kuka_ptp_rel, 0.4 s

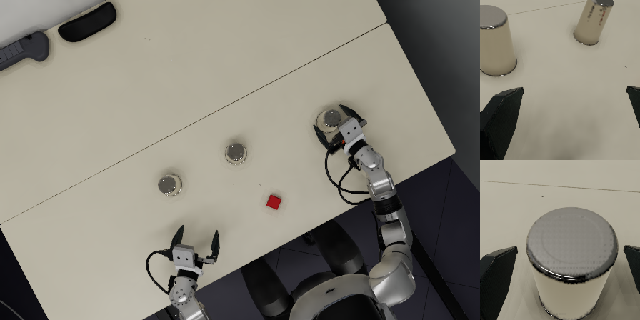R joints -20 -25 -10 3 18 36 18, 368 -241 50, 90 12 -41, 13 -99 -2, 80. L joints 2 45 21 -17 -38 44 -46, 286 181 97, 66 -62 -42, -59 -78 22, 82. Camera 330 39 1485, 4 -2 -100, -50 -87 0

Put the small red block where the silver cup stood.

R: PTP_REL {A1 18.25, A2 -1.74, A3 -4.23, A4 -31.44, A5 6.55, A6 13.95, A7 -0.20}
R: GRIP(79.8)
